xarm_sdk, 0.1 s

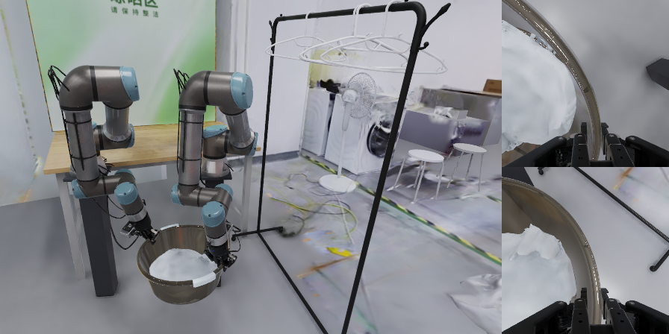R -439 -303 497, 23 -15 -96, -55 -83 0, 20. L -244 -6 495, 29 -19 -94, 55 83 0, 19. Camera -1361 -212 1304, 91 -18 -38, -16 -98 6
right.set_servo_cartesian([-439.2, -303.4, 496.8, -179.8, -16.0, -33.5])
right.set_gripper_position(191)
left.set_servo_cartesian([-244.4, -6.4, 495.4, -180.0, 20.6, 146.5])
left.set_gripper_position(189)

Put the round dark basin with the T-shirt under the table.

right.set_servo_cartesian([-434.9, -302.7, 476.0, -179.8, -16.5, -32.6])
right.set_gripper_position(0)
left.set_servo_cartesian([-246.2, -1.0, 474.5, -180.0, 20.2, 147.4])
left.set_gripper_position(0)
